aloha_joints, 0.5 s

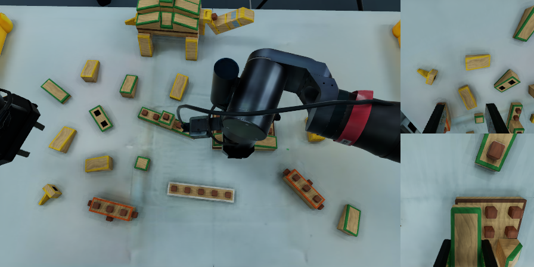R joints -65 -36 63 -91 -52 80 -111, 314 -81 56, 0 1 -100, 100 -1 0, 31. L joints -23 71 -13 -118 64 88 -18, 279 333 152, 0 0 -100, 94 -34 0, 47. Camera 154 0 623, 29 0 -96, 2 -100 1
[-0.403, 1.239, -0.219, -2.059, 1.117, 1.533, -0.317, 0.98, -1.132, -0.633, 1.099, -1.597, -0.906, 1.392, -1.941, 0.65]

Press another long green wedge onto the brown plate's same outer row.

[-0.403, 1.239, -0.219, -2.059, 1.117, 1.533, -0.317, 1.00, -1.125, -0.624, 1.105, -1.577, -0.899, 1.377, -1.948, 0.00]
